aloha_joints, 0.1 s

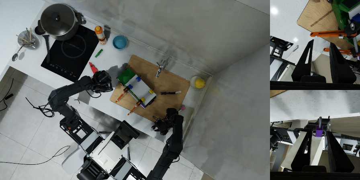R joints 27 118 -117 82 17 35, 293 -131 78, -52 29 -80, -25 -95 -18, 24. L joints -19 68 -76 53 2 -67, 285 267 210, 23 -21 -95, 74 -59 31, 26. Camera 237 8 1458, 12 10 -99, 65 -76 1
[-0.334, 1.181, -1.331, 0.925, 0.037, -1.164, 0.28, 0.471, 2.064, -2.041, 1.437, 0.294, 0.613, 0.26]

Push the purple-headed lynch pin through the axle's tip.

[-0.518, 1.266, -1.394, 0.926, 0.121, -1.187, 0.29, 0.461, 2.047, -2.053, 1.434, 0.361, 0.682, 0.00]
